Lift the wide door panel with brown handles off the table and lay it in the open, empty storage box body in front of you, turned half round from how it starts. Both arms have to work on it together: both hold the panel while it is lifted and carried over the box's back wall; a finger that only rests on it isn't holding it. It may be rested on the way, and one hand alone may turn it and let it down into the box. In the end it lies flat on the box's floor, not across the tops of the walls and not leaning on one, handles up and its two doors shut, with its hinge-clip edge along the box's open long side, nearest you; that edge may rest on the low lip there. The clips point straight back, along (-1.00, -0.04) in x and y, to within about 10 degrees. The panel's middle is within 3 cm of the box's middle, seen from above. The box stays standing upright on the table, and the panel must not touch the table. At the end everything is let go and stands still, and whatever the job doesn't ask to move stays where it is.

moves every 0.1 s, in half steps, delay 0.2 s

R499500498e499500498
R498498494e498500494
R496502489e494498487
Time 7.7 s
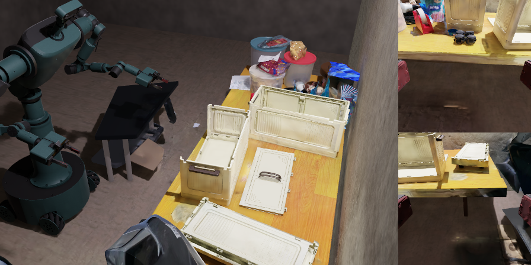C534 R367759583591530471469504405086e233748627 L450769772590531469468497405086e316761815 E500541

R492504484496500501500e492496482
R489506479e487492475
R487508473496500501500e483490470
R485508467494500502500e481486464
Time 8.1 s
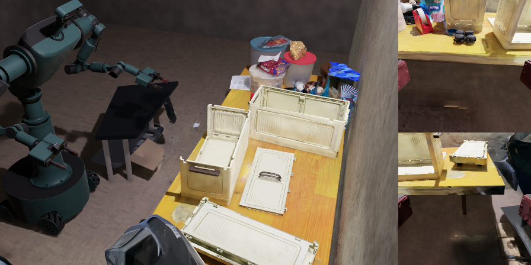C534 R366760580590531471468503405086e230746624 L450769772590531469468497405086e316761815 E500541

R481508464494500502500e480482458
R478508459495500504500e476478453
R478506455495498504500e476474447
R478504453492496503500e476470443
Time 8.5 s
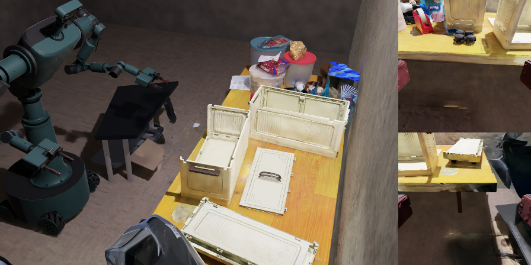C534 R361763573590533470468501405086e226743615 L450769772590531469468497405086e316761815 E500541

R477502451492496503500e475464439
R476500449493494504500e478458434
R480496448495494504500e481454431
R482492447496492506500e484448427
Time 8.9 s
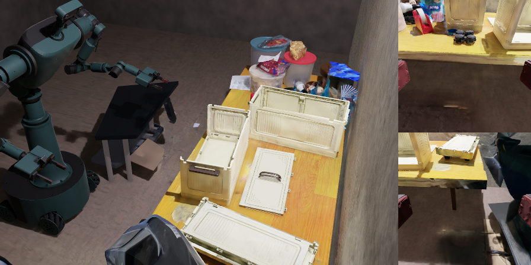C534 R356765562589534470470497405086e220735603 L450769772590531469468497405086e316761815 E500541

R484488446494490506500e488442426
R486484448496490506500e491438425
R489482449494488508500e498432425
R493478449497488510500e503428423
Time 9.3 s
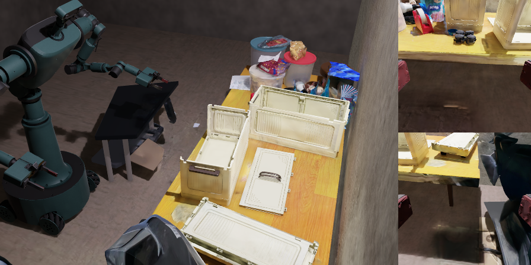C534 R351763550589537475475494403086e217723587 L450769772590531469468497405086e316761815 E500541

R500474451498486511500e512424422
R506472456500486513500e521420423
R511470458500484513500e528418427
R517468463501486515500e536416431
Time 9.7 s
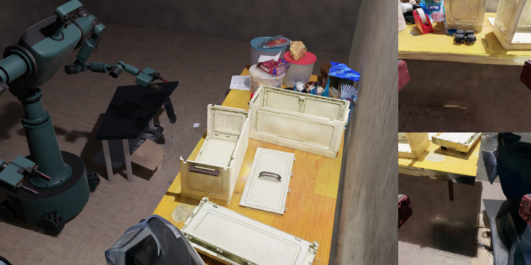C534 R350759540588544482484493402086e218706570 L450769772590531469468497405086e316761815 E500541

R523466467504488518500e545414432
R528466471502486518500e555418437
R534464476503486520500e563418443
R541464484505490521500e572418446
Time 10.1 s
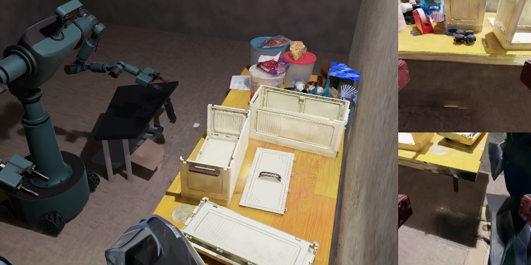C534 R354753531583555492493495400086e227687555 L450769772590531469468497405086e316761815 E500541

R547464490501490523500e581418452
R554466497501492523500e588422460
R558468504501494523500e594428466
R563468512502494525500e600432472
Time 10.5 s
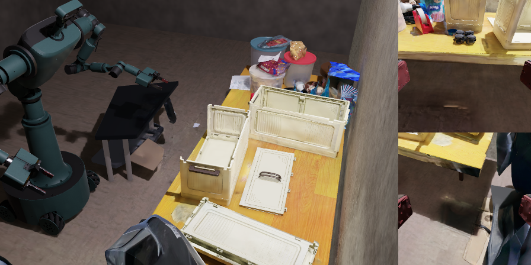C534 R363745528573568499500500400086e243670544 L450769771590531469468497405086e316761815 E500541

R568468521501498523500e607440480
R571474529501500523500e611444490
R575470536501500521500e613450497
R575478546501502521500e615458503
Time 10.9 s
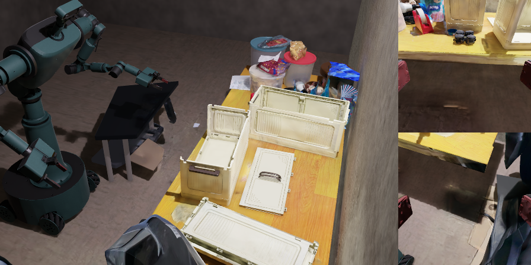C534 R376739531559581502500503400086e265656539 L450769771590531469468497405086e316761815 E500541

R576480556498504520500e616464511
R576482563498504518500e614472518
R573488570498506518500e612478525
R571490577499508515500e610484530
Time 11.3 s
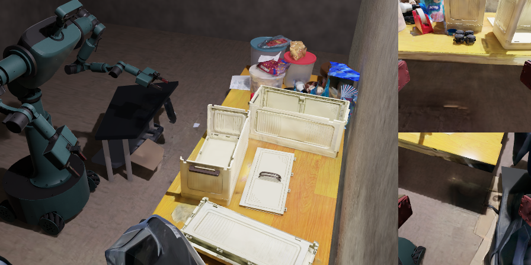C534 R393735541546589501495504400086e290647540 L450770771590531469468498405086e316761815 E500541

R567492585498506513500e605490536
R563496591498508513500e603496541
R558498596498510511500e598500547
R551498599498510511500e591504549
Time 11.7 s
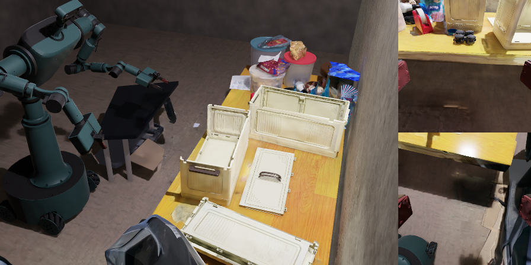C534 R408734559535594498486503401086e313644547 L450770771590531469468498405086e316761815 E500541

R545500601499510509500e583506552
R539502603500510506500e576508555
R533504603500510506500e572512556
R526504601500510506500e565514556
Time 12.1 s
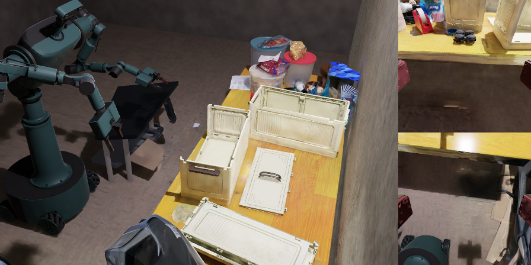C534 R418735581527596495476501403086e333645558 L450770771590531469468498405086e316761815 E500541

R521502599500510506500e559514556
R515502594499510504500e552516554
R509504590499510504500e545516552
R506504585501508504500e538514550
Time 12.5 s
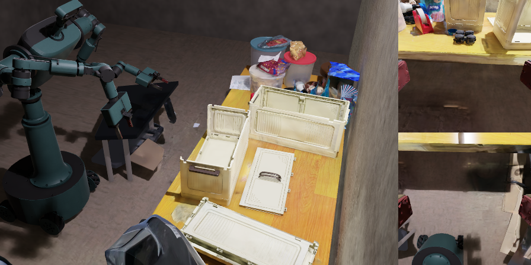C534 R423736602522597493467501406086e347649570 L450770772590531469468498405086e316761815 E500541

R502502580501508502500e533512548
R499502572501508502500e530514545
R497500566501506504500e525512542
R496500556501506502500e521510537
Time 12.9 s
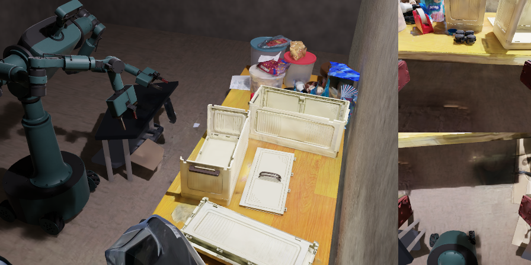C534 R424738621519598492459501409086e355652580 L450770772590531469468498405086e316761815 E500541

R495498548501506502500e517508530
R496498539501504502500e513508527
R498498530500504500500e510506522
R498498520e507502515
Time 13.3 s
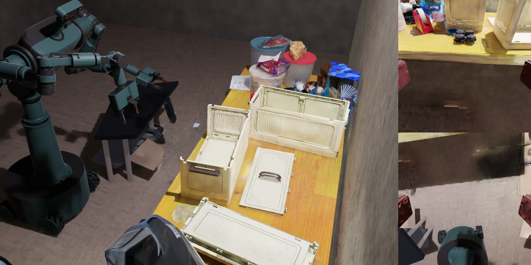C534 R423738633516598493454501411086e360655587 L450770772590531469468498405086e316761815 E500541

R499496511e503500509
R501496502e501498504
R500496500
R499496498
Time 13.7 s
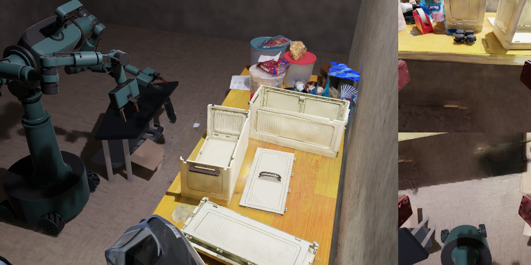C534 R423739637516599493452501412086e361656590 L450770772590531469468498405086e316761815 E500541

R501496497
R501496497
R501494497
R502496499
hold
Le501500502
L501502502504502499500e503498509
L501504504508504497500e506498519
L504506505509506497500e510496530
L505508509511510494500e514494542
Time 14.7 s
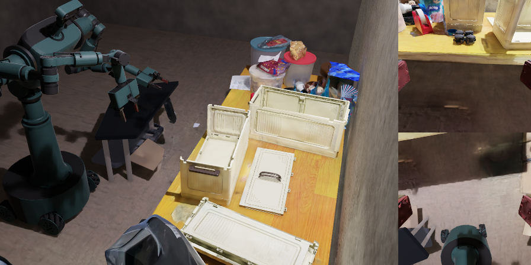C534 R423739637516599493452501412086e361656590 L450770772590531469467499405086e316760817 E500541

L506510511515512493500e517490549
L506512513519512494500e522488558
L509512514521514493500e526484565
L511510515522518490500e530480570
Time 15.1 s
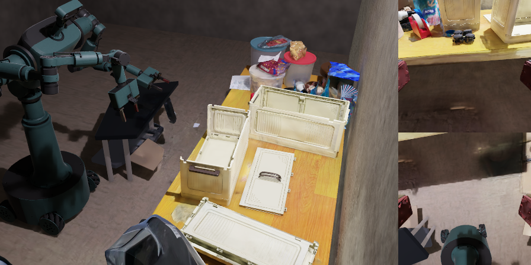C534 R423739637516599493452501412086e361656590 L452772773589530465461509408086e319759826 E500541

L513510519524520490500e536474574
L513510521526522489500e541466577
L516510522528524488500e548460581
L518506523528524488500e555454581
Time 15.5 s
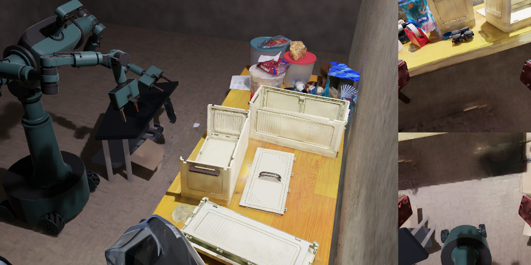C534 R423739637516599493452501412086e361656590 L454774777586531459450527418086e327754840 E500541

L521502525530526488500e561446579
L524500526532528487500e566438577
L527496525532530489500e573430572
L529490524534532488500e579422564
